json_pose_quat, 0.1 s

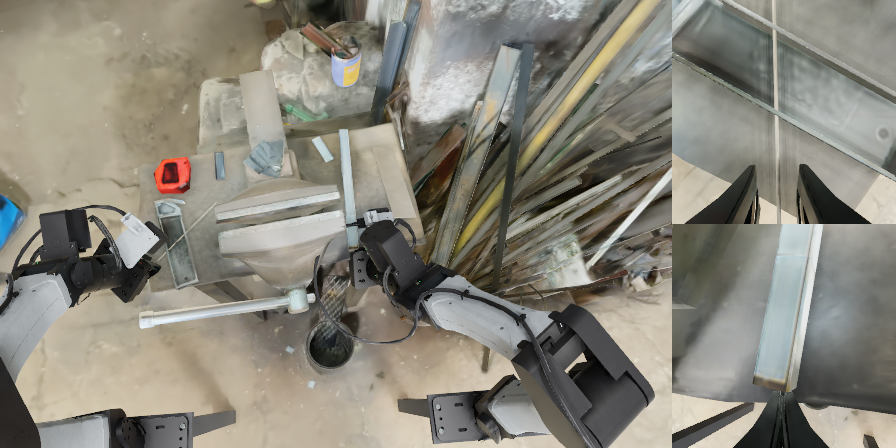R 298 -104 19, 49 33 -80, 19 -94 -27, 2. L 302 287 22, 33 -33 -88, -70 -72 1, 23. Camera 53 -16 885, 34 -5 -94, -7 -100 3
{"right": {"position": [0.298, -0.104, 0.019], "rotation": [0.158, -0.948, -0.058, -0.270], "gripper": 0.002}, "left": {"position": [0.302, 0.287, 0.022], "rotation": [0.096, 0.899, -0.365, 0.221], "gripper": 0.023}}

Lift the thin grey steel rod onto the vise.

{"right": {"position": [0.329, -0.123, 0.051], "rotation": [0.134, -0.957, -0.071, -0.249], "gripper": 0.028}, "left": {"position": [0.302, 0.288, 0.022], "rotation": [0.096, 0.900, -0.364, 0.221], "gripper": 0.022}}
